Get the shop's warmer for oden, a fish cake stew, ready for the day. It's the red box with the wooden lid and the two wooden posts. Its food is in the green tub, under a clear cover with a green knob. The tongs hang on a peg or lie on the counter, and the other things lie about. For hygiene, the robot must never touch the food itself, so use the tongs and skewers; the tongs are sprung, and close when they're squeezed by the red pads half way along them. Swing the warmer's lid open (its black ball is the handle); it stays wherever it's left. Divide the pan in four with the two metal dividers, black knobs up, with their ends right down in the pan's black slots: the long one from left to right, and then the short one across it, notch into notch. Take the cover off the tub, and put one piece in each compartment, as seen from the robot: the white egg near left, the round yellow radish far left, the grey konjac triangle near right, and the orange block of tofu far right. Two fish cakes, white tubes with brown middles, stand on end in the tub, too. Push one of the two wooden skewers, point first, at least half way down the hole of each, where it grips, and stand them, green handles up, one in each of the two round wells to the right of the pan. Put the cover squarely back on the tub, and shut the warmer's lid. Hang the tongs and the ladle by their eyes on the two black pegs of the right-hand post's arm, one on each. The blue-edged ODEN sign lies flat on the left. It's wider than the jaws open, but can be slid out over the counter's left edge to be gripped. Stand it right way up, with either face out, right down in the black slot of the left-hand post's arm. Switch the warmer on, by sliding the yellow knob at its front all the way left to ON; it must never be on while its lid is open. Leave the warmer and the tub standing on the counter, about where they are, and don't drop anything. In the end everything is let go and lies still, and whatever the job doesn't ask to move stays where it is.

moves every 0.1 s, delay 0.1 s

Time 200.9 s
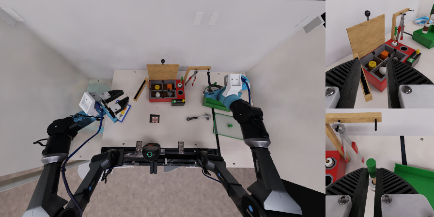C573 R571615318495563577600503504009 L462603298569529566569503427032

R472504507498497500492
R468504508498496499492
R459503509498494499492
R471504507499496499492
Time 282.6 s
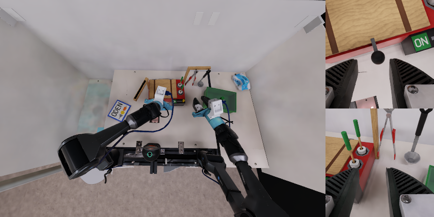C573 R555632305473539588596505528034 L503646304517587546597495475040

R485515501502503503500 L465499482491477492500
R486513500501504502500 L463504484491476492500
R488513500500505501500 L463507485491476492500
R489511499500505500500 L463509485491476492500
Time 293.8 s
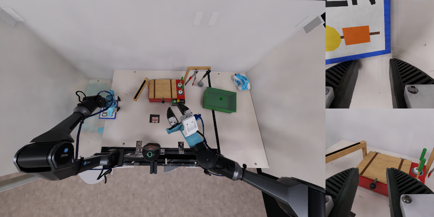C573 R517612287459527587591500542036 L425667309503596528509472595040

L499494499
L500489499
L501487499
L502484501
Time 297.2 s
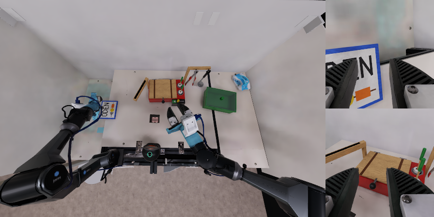C573 R517612287459527587591500542036 L395656306474580554512447584040

L462508494519500505500
L472509495515501503500
L479516489513503501500
L482522483513505498500
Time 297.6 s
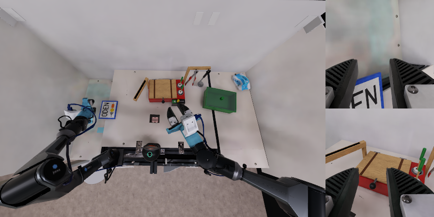C573 R517612287459527587591500542036 L384658304471568567514434573040

L488520484511505497500
L497519479510508493500
L502518476510510490500
L505515480508509491500
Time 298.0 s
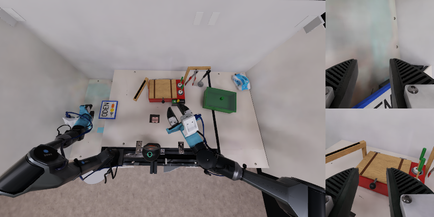C573 R517612287459527587591500542036 L378664297478562576515426565040

L514513481507510489500
L515509483507510489500
L515508482507509489500
L514506487506508491500
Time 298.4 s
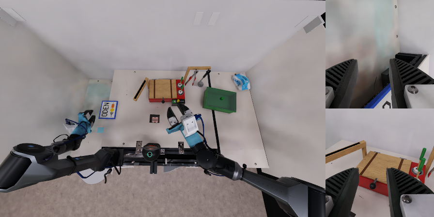C573 R517612287459527587591500542036 L381669290493559580513421559040

L513502491506506492500
L511500495506505493500
L511498496506505493500
L510498497506504494500
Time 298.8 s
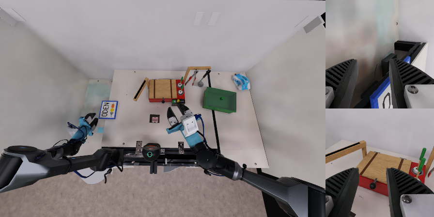C573 R517612287459527587591500542036 L385670287502556583511418556040

L510498497506504494500
L510498497505504494500
L509497498505504495500
L506497499504502496500
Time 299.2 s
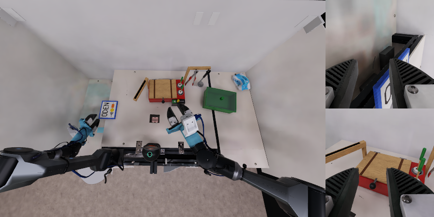C573 R517612287459527587591500542036 L387670286508554584510416553040

L503497501504501497500
L502497501503500498500
L501497502503499498500
L501497502503499498500
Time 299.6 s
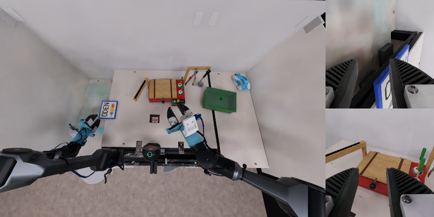C573 R517612287459527587591500542036 L388670285510552585509415551040

L501498501
hold
hold
hold
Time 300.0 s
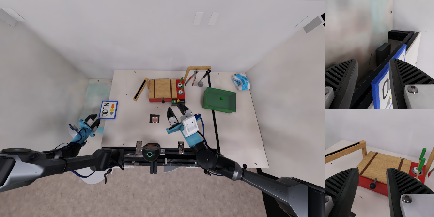C573 R517612287459527587591500542036 L388669286510550586508414550040

hold
L506500503
L512499507
L519500508
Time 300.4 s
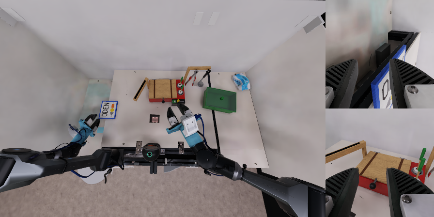C573 R517612287459527587591500542036 L388669286509550586508413549040

L524500507
L523499505
L521499505
L514498503
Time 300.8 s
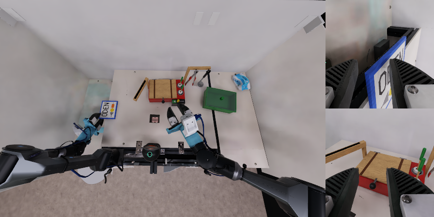C573 R517612287459527587591500542036 L396670288510550586507413550040

L507498502
L503498501
L503498501
L503498501500501501460
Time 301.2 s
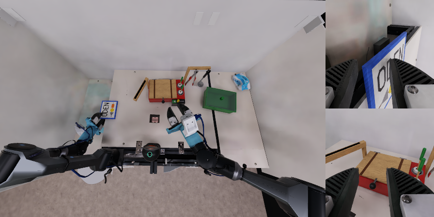C573 R517612287459527587591500542036 L397670289509550586507414550040

L503498500500501501460
L502499500500501500475
L503505497497501500481
L503508496496501500482
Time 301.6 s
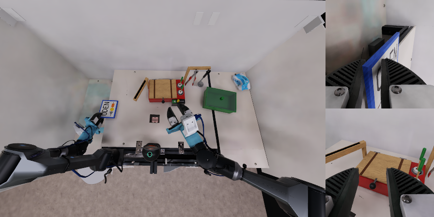C573 R517612287459527587591500542036 L397667290509547588508412546019

L502508496496501500483
L502508496496501500483
L504497497497501500490
L504487497
L505478497
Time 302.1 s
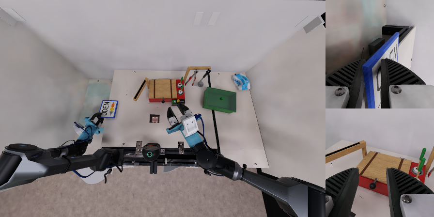C573 R517612287459527587591500542036 L397665289509549587507413548018

L506472498
L507470499500501500485
L508470499500502499487
L507469499503502501490
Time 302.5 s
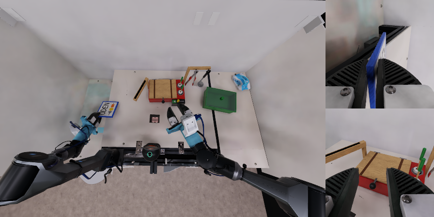C573 R517612287459527587591500542036 L398656289508550587506413549009

L505468500506503503492
L503476501506503503494
L502480503506502501494
L502482505506501499494
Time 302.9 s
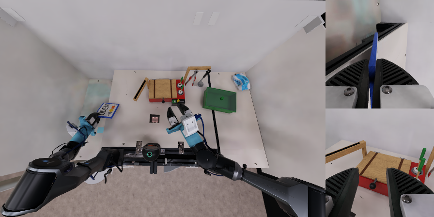C573 R517612287459527587591500542036 L400653287507551586511414550007

L502483506506501498494
L502483506506501497494
L503484506506501497494
L503485505506501497494
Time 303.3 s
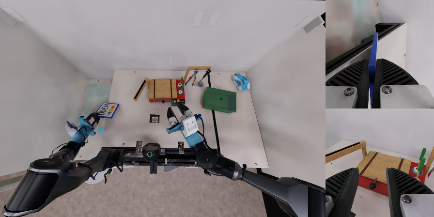C573 R517612287459527587591500542036 L400652287508549587511413548007

L502488504504501498494
L500492503
L499495502
L498497501
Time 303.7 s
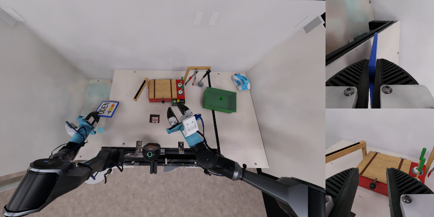C573 R517612287459527587591500542036 L401649288509545589509411545007

L498498501
hold
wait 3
L503494506502502504494
L505488512505505507494
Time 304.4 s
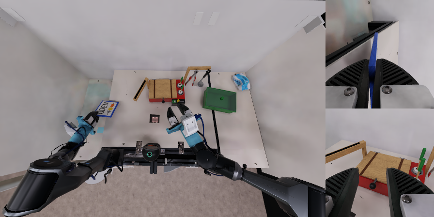C573 R517612287459527587591500542036 L401649289509545589510411544007

L509479520508508513494
L512473526510510517494
L515469529511510519494
L517468529512509520494
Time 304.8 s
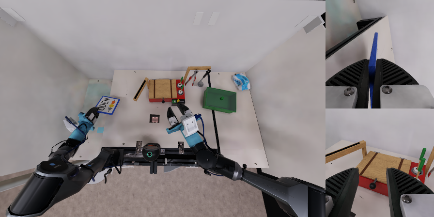C573 R517612287459527587591500542036 L405641296514537592528410532007

L518470526512508520494
L518471524512507521494
L520472521512507521494
L523473520512506521494
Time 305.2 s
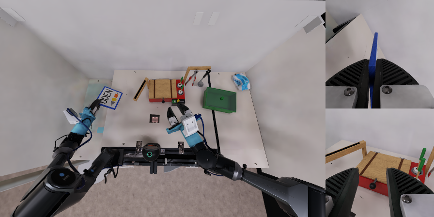C573 R517612287459527587591500542036 L414630304518527595550415515007

L525474517513506521494
L526474515513505521494
L527474512514505521494
L529475510513504520494
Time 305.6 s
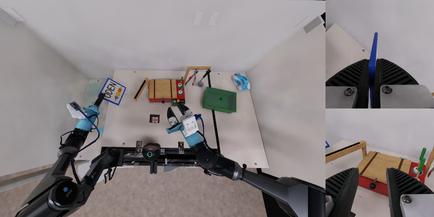C573 R517612287459527587591500542036 L424621310522515596569427496007

L530475508513504520494
L531476507513504520494
L531476506513504520494
L532474506513505520494
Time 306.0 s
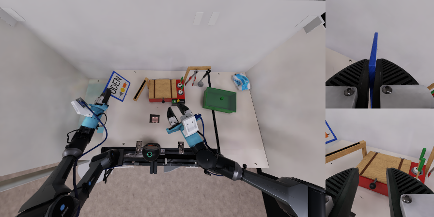C573 R517612287459527587591500542036 L436612312527505596581445480007

L534474506513505521494
L536474505513505521494
L538479503513504521494
L538483501512504521494
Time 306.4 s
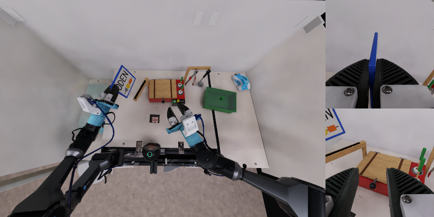C573 R517612287459527587591500542036 L449604313535497594589469466007

L526489501508503515494
L525493501507502515494
L527495500507503515494
L521498501505502513494
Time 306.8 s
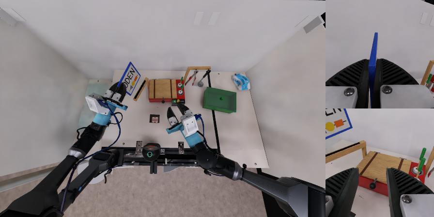C573 R517612287459527587591500542036 L459600312541492591590488459007

L516501501504501511494
L515502501503500510494
L511510502502500508494
L506515503501500506494
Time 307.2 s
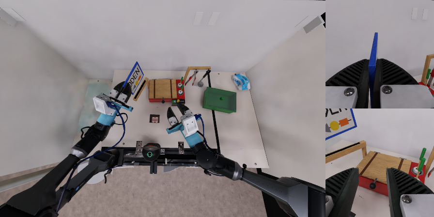C573 R517612287459527587591500542036 L465599311543492590590501457007

L502517502500500503494
L501517500
L500516500
L500515500
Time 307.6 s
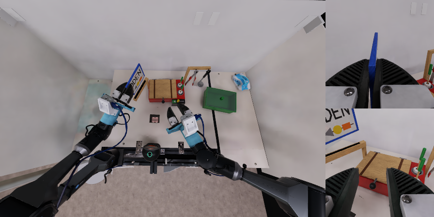C573 R517612287459527587591500542036 L465602312543492590590502457007

L500515500
L500515500
L500514500
L500511500
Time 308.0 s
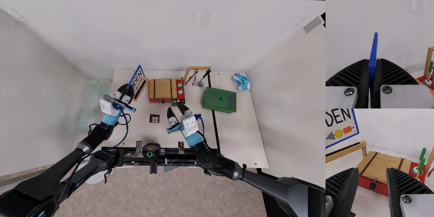C573 R517612287459527587591500542036 L465606312543492590590502457007

L499508500
L499507500
L500507499
L500507499
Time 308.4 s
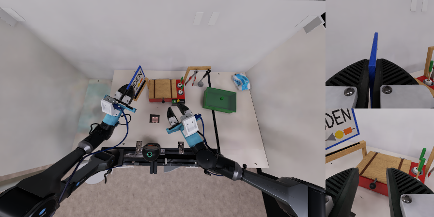C573 R517612287459527587591500542036 L465606312543492590590502457007

L500507499
L500506500
L500504500
L500501500
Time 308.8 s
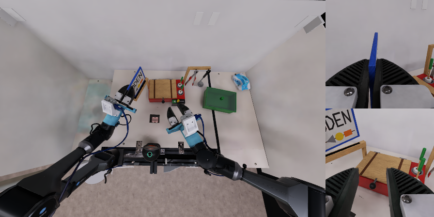C573 R517612287459527587591500542036 L465608312543493590590503457007

hold
hold
L500504500
L499507501500499500494
L499509501
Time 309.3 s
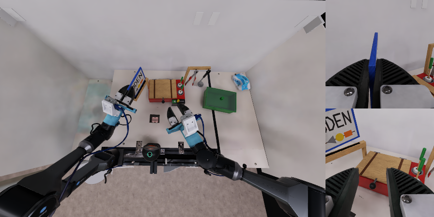C573 R517612287459527587591500542036 L465609312543493590590503457007

L499509500
L499508500
L500508500
L499506498
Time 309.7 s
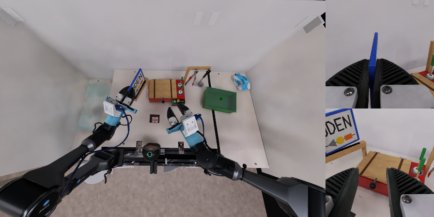C573 R517612287459527587591500542036 L465611312542492590591503458007

L498506496
L497506495
L497506493
L497505495
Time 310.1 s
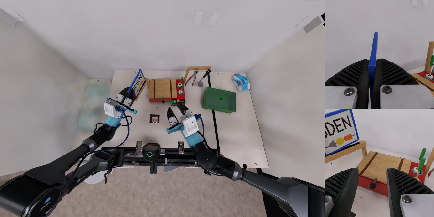C573 R517612287459527587591500542036 L465613311543493590590502457007

L498501497
L498501498498500500494
L499502499497500501494
L500502501496500501494
L500502502495500502494
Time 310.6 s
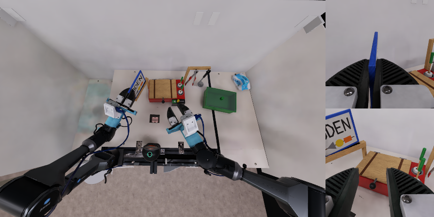C573 R517612287459527587591500542036 L465613311543494590590502457007

L501503503495500502494
L501503503495500502494
L501503503495500502494
L502504504495500503494
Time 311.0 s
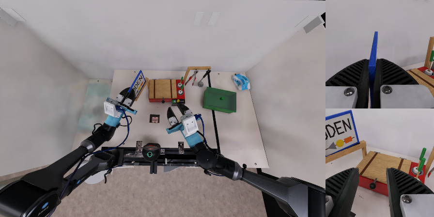C573 R517612287459527587591500542036 L465613311543498590590502457007

L503504504495500503494
L502505504495500503494
L501506504496500502494
L501508504497500502494
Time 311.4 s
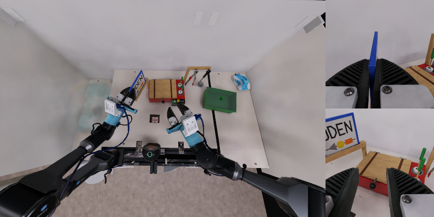C573 R517612287459527587591500542036 L465614312543502590590502457007

L502506502
L502506502
L501503502
L500502502
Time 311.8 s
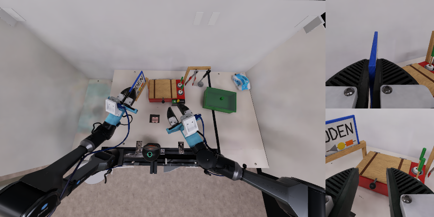C573 R517612287459527587591500542036 L465615313543503590590502457007

L501502502
L501502501
L501502501
L501501501
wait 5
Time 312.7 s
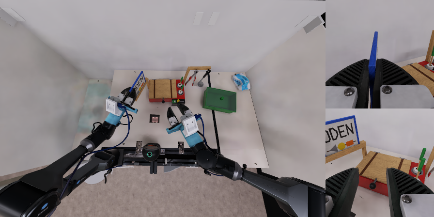C573 R517612287459527587591500542036 L466616313543504590590502457007

L500501500500500500534
L500501500500500500534
L500501500500500500526
L500500500500500499506
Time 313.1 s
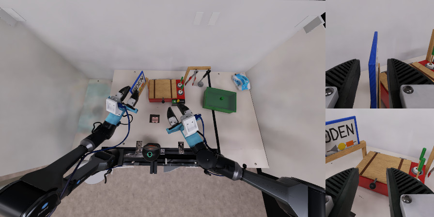C573 R517612287459527587591500542036 L466616313543504590590503457037

hold
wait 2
L495498491
L491497482
L488498474
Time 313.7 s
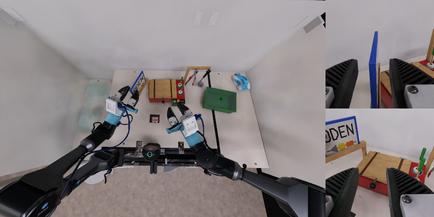C573 R517612287459527587591500542036 L465615312543504590590503457040

L488501472
L488504475
L492504483
L493504486
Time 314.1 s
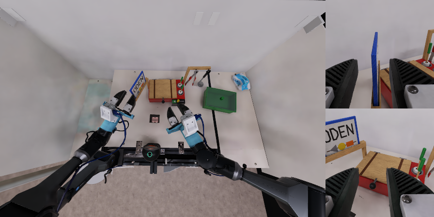C573 R517612287459527587591500542036 L461614304543503590590503457040

L493504487
L493504487
L494504488
L495504489
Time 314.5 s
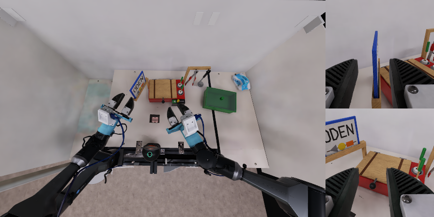C573 R517612287459527587591500542036 L460614301543502590590503457040

L495504489
L494505489
L495505491
L497505494
